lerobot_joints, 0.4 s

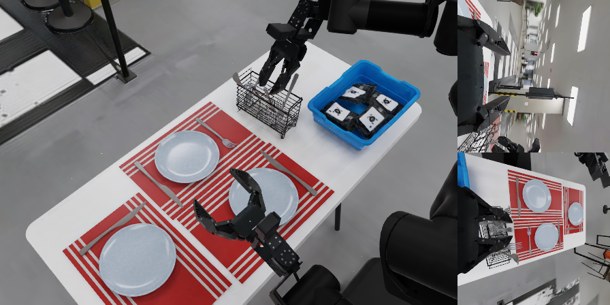R joints -76 -33 75 -67 -20 28 65, 604 -101 193, 8 49 -87, 100 -6 6, 36. L joints 26 8 2 -115 13 -19 -1, 451 267 260, 97 1 23, -2 -100 10, 107. Camera 38 577 1059, 44 -40 -80, -68 -73 -1
{"right_j1.pos": -76.1, "right_j2.pos": -32.8, "right_j3.pos": 75.1, "right_j4.pos": -66.6, "right_j5.pos": -20.4, "right_j6.pos": 28.0, "right_j7.pos": 65.2, "right_grip.pos": 34, "left_j1.pos": 25.9, "left_j2.pos": 7.7, "left_j3.pos": 1.6, "left_j4.pos": -114.6, "left_j5.pos": 13.1, "left_j6.pos": -18.6, "left_j7.pos": -0.8, "left_grip.pos": 100}

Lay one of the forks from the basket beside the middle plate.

{"right_j1.pos": -75.4, "right_j2.pos": -31.9, "right_j3.pos": 75.4, "right_j4.pos": -65.7, "right_j5.pos": -20.0, "right_j6.pos": 27.7, "right_j7.pos": 64.2, "right_grip.pos": 0, "left_j1.pos": 25.9, "left_j2.pos": 7.7, "left_j3.pos": 1.6, "left_j4.pos": -114.6, "left_j5.pos": 13.1, "left_j6.pos": -18.6, "left_j7.pos": -0.8, "left_grip.pos": 100}
